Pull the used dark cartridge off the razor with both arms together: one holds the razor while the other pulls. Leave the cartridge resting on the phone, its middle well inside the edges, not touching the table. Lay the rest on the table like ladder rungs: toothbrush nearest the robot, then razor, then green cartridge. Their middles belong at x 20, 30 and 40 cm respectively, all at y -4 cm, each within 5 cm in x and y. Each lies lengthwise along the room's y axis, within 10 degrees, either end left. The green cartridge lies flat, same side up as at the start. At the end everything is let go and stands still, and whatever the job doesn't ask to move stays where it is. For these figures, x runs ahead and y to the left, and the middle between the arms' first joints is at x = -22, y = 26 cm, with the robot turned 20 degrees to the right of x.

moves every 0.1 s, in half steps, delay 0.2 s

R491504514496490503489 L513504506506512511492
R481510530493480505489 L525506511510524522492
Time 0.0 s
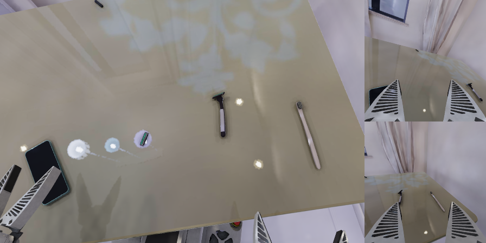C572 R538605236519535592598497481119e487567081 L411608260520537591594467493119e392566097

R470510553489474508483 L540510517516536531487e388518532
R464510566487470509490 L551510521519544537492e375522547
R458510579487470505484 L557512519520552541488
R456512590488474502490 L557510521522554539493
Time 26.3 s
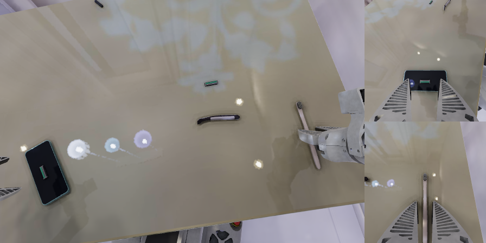C572 R566642283495594533599500514035e577551180 L387620256538588529554505416071e326539155

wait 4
R500506498
R499508496
R500506498
R500504502
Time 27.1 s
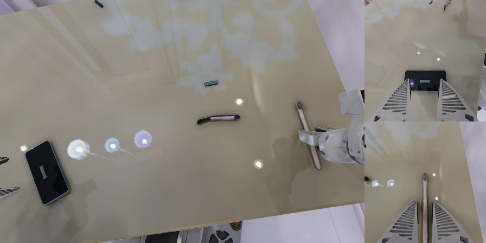C572 R565642283495594533599500514035e577550180 L387620256538588529554505416071e326539155

R500504502
R500504502
Re501490504
Re501490504
R500500500
R500500500
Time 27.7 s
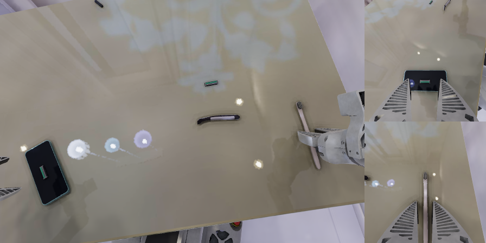C572 R565643282495594533599500514035e577550180 L387620256538588529554505416071e326539155

R500500492
R499494496
R500496500
hold
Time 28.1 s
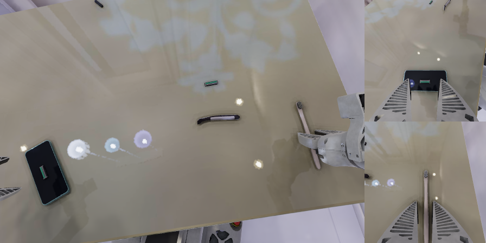C572 R565642281495594533599500514035e578550179 L387620256538588529554505416071e326539155

hold
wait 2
R500498500498500500465
R500500500498500500465
R498500502500500500485
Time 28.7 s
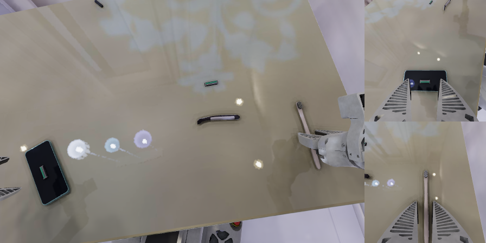C572 R565642281495594533599500514025e578550179 L387620256538588529554505416071e326539155

R498500502500500500493
R500500502500500500493
R500500502500500500493
hold
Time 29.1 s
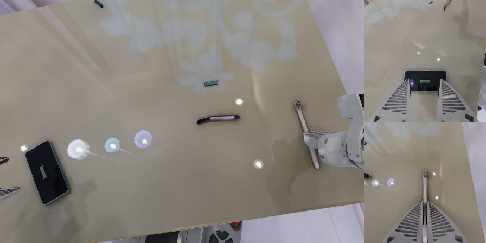C572 R565642281495595532599500514007e578550179 L387620256538588529554505416071e326539155

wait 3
R491476498500492500493
R483452497500484502493
R464452495500470502493
R450464495502458502493
R437478490500450502493
R435480492503448504493
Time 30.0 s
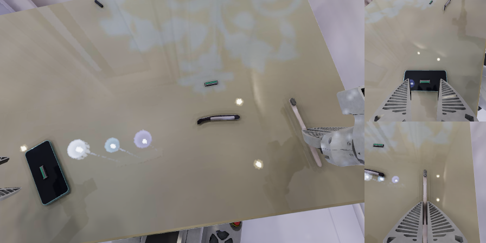C572 R558635281488594531594501534007e578547180 L387620256538588529554505416071e326539155

R430480495503444504493
R425482494504442501493
R420484495504436501493
R417490494504432501493
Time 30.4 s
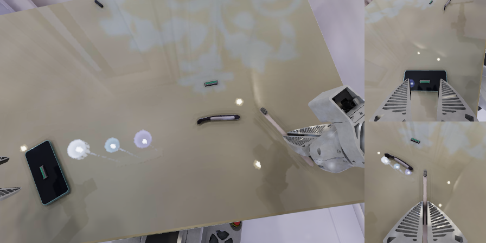C572 R547633278477594525578502563007e579545180 L387620256538588529554505416071e326539155

R417492492504432501493
R416496490502432500493
R420502489502432500493
R420506489502432500493
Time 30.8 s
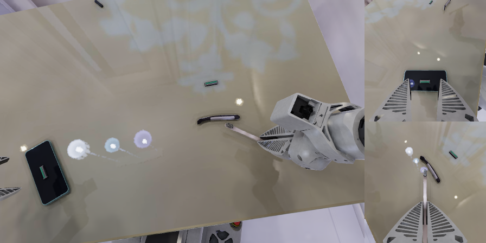C572 R530632276468594511535501594007e576544185 L387620256538588529554505416071e326539155

R431516489502442498493
R439522490502450498493
R460528492500466498493
R474534493498480500493
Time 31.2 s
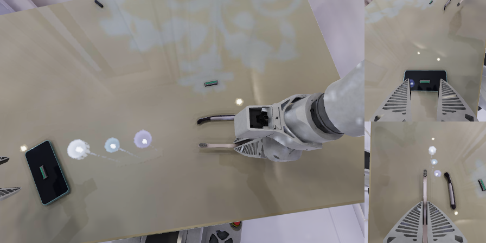C572 R516635274467594499494499600007e572545193 L387620256538588529554505416071e326539155

R488534492498492500493
R494528491e499492504
R499518494e500488502
R498494509
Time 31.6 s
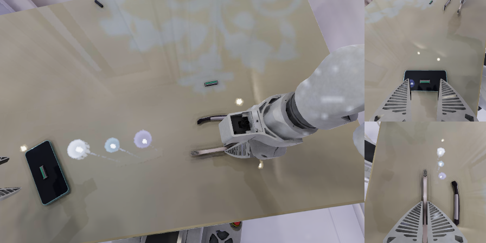C572 R513640273468594495486500599007e569546197 L387620256538588529554505416071e326539155

R495494507
R494498503
R496498503
R496498503
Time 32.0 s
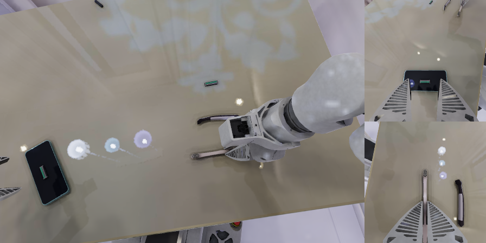C572 R513641273468595495485500599007e569545197 L387620256538588529554505416071e326539155

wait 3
R500502502500500500514
R500504502500500500509
R498504500500500500514
R498504498500500500507
R506462499500500500528e508466500
R512422498500500500525e514448497
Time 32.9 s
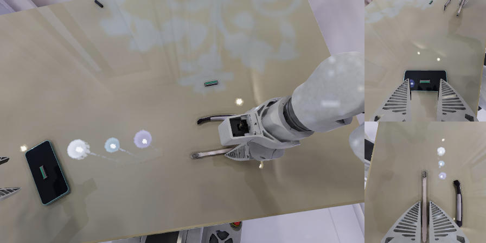C572 R513641273468594496486500599019e569544197 L387620256538588529554505416071e326539155

R520396510502500500540
R522404506500500498529
R515444505502500498516
R507480503
